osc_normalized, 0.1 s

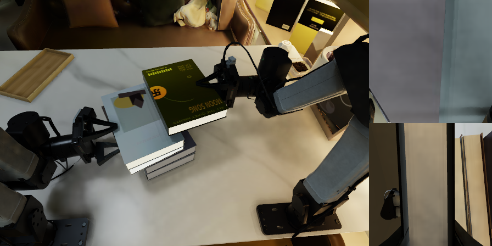R 303 -85 183, 2 100 -2, -7 -2 -100, 31. L 204 143 113, 18 -98 -5, 2 -4 100, 96. Camera -81 -2 567, 58 -7 -81, -8 -100 3

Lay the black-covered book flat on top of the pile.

[-0.027, 0.057, -0.005, 0.003, 0.004, 0.013, 1.00, -0.010, 0.021, -0.002, -0.005, 0.005, 0.000, -0.96]
